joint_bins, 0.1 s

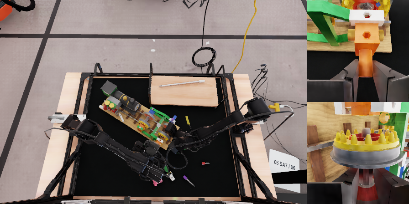R joints 20 104 46 6 38 -52, -31 -57 63, 41 67 -61, 32 52 79, 16. L joints -29 134 104 -58 -40 -86, -122 8 61, 55 -34 -77, -53 -85 0, 15. Camera -297 6 1043, 41 1 -91, 1 -100 -1

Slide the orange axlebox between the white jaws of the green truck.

128 128 128 128 128 128 0 129 128 126 131 127 129 0
